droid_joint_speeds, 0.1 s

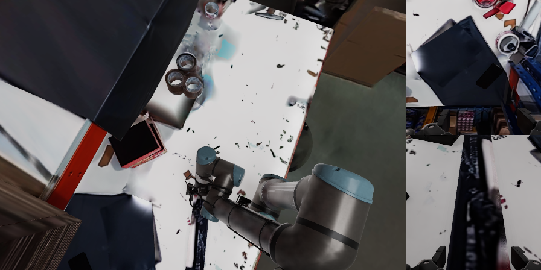R joints -92 -89 -150 -45 123 -294, 241 -179 25, -17 55 -82, 95 31 1, 88. L joints 71 -126 111 -103 -81 -16, 379 235 428, 47 0 -88, 1 100 1, 87. Camera 259 -230 1079, 9 -22 -97, -92 -39 0

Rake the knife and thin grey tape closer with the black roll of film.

[0.01, -0.03, -0.02, 0.06, 0.00, 0.01, 0.00, 0.00, 0.00, 0.00, 0.00, 0.00, 0.00, 0.00]
